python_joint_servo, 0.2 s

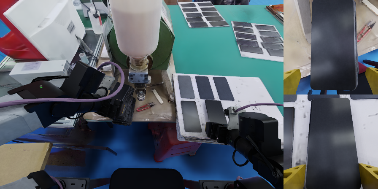R joints 10 41 19 -29 11 11, 220 -304 78, 64 -9 -76, -10 -99 3, 71. L joints -33 78 56 -39 -5 -12, 286 142 142, 46 -20 -86, -34 -94 4, 91. Camera 58 5 561, 54 2 -84, 2 -100 -1
right.servo_j([0.174, 0.708, 0.328, -0.508, 0.199, 0.186])
right.gripper.move(0.071)
left.servo_j([-0.572, 1.353, 0.982, -0.678, -0.081, -0.213])
left.gripper.move(0.091)

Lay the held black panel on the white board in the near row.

right.servo_j([0.167, 0.721, 0.297, -0.454, 0.150, 0.150])
right.gripper.move(0.064)
left.servo_j([-0.567, 1.355, 0.947, -0.644, -0.065, -0.194])
